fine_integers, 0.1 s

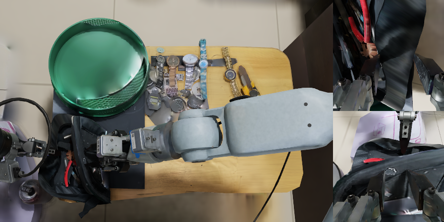R 241 106 84, -6 76 -65, 100 8 0, 30. L 257 203 31, -3 -49 -87, 9 87 -49, 42. Camera 153 1 914, 24 -10 -97, -1 -100 9
24099,10591,8361,-16270,-17628,-7496,3008,25738,20336,3076,-1456,-30271,7862,4200

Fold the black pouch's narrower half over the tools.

23868,11813,7551,-16281,-17586,-7468,3048,25746,20339,3074,-1454,-30267,7885,0
